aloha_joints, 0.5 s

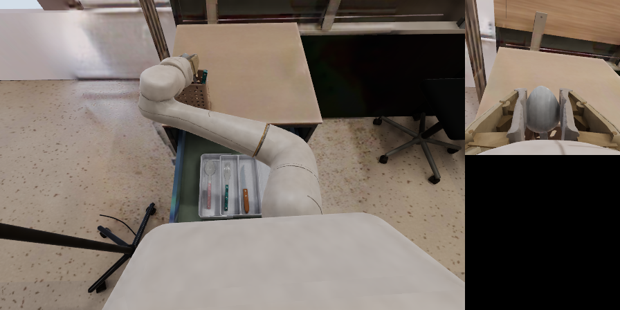R joints 23 29 50 60 -92 82 67, 794 142 965, 93 -21 -31, -16 -97 20, 37. Camera 171 29 1454, 46 -3 -89, -6 -100 0
[0.398, 0.498, 0.881, 1.051, -1.602, 1.434, 1.173, 0.21]

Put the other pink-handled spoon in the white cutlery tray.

[0.403, 0.480, 0.882, 1.036, -1.595, 1.435, 1.147, 0.00]
